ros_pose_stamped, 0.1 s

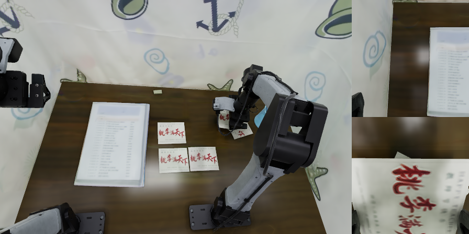R 344 -335 41, 3 -1 -100, 98 -18 3, 89. L 269 276 309, 46 1 -89, 0 -100 -2, 98. Camera -3 -5 706, 47 -14 -87, -7 -99 12
right_pose: {position: {x: 0.3437, y: -0.3351, z: 0.0413}, orientation: {x: 0.769, y: 0.639, z: 0.007, w: 0.012}}
right_gripper: {position: 0.0888}
left_pose: {position: {x: 0.2686, y: 0.2764, z: 0.3091}, orientation: {x: -0.971, y: 0.003, z: -0.238, w: 0.008}}
left_gripper: {position: 0.0982}

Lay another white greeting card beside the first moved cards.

right_pose: {position: {x: 0.3330, y: -0.3006, z: 0.0588}, orientation: {x: 0.759, y: 0.650, z: 0.018, w: 0.023}}
right_gripper: {position: 0.0824}
left_pose: {position: {x: 0.2686, y: 0.2764, z: 0.3092}, orientation: {x: -0.971, y: 0.003, z: -0.238, w: 0.008}}
